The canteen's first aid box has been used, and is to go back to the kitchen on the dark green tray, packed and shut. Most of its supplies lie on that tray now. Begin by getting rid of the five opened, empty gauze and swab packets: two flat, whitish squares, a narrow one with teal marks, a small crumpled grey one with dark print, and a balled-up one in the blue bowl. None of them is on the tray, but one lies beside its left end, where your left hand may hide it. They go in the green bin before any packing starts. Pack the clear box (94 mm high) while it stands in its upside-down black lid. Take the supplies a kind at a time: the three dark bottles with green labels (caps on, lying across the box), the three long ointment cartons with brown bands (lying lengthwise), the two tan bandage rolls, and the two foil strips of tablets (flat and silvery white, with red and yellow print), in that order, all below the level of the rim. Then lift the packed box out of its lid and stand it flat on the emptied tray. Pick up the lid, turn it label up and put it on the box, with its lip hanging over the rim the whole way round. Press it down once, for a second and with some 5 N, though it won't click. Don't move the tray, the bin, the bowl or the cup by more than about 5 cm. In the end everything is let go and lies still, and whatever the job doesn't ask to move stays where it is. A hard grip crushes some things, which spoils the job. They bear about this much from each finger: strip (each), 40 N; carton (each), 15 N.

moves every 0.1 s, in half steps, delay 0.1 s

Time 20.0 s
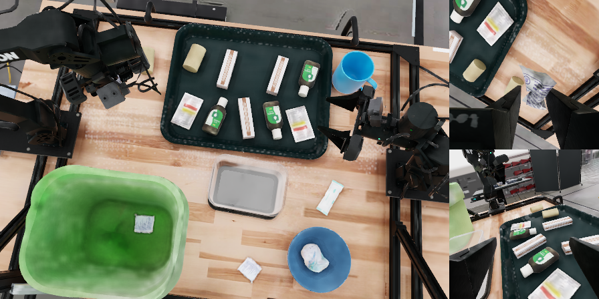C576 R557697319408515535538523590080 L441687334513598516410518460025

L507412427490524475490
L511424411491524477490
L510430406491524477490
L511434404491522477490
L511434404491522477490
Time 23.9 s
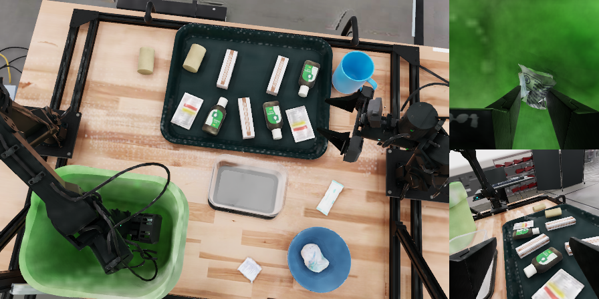C576 R555696316407519532536523591080 L450723257530595498405530511025

R468448433496482478500
R466446429496480478500
R468446430496480478500
R480468459496488486500
R493490486
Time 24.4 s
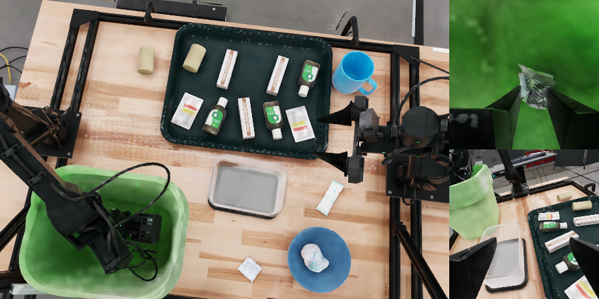C576 R548683300408536516525520595080 L450723257530595498405530511025

hold
hold
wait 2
R498498499
R492500493501498496500
R485498487502492491500
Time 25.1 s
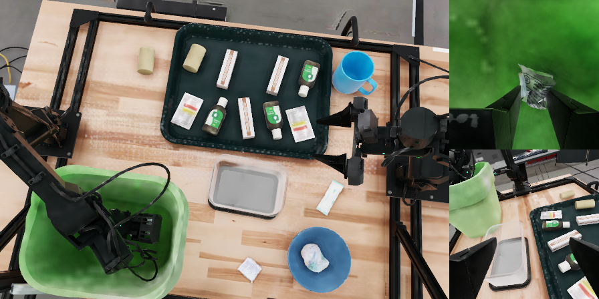C576 R547682299408537515524521595080 L450723257530595498405530511025

R476498479502488486500
R470500471503484481500
R462502462506482478500
R456508456505478476500
R449510448507476474500
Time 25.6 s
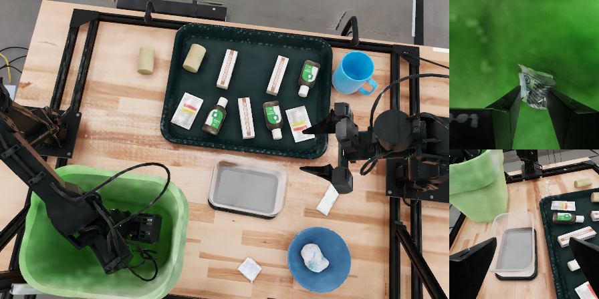C576 R540684292415552506516515598080 L450723257530595498405530511025

R447516439509472471500
R444526430511470469500
R443532425511468469500
R446542419512468468500
R451550410512466468500
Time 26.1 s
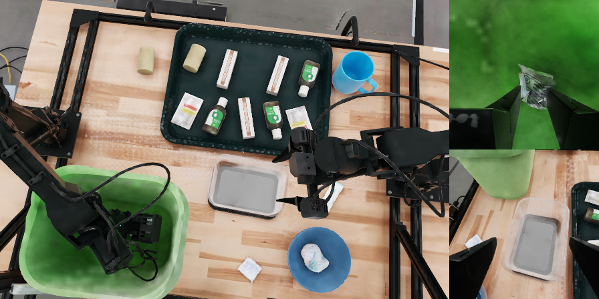C576 R526690275432572491494506600080 L450723257530595498405530511025

R456558407513466469500
R463564405515466471500
R470570406515468471500
R479576408514468472500
R488576413514470475500
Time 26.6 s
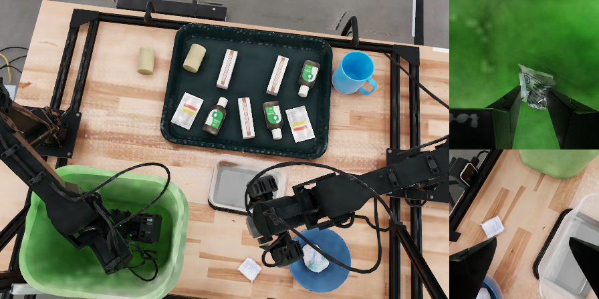C576 R517707252457589484466500594080 L450723257530595498405530511025

R496572420511472478500
R502566430511476481500
R506560441512480484500
R508548451509482487500
R506536466506486490500
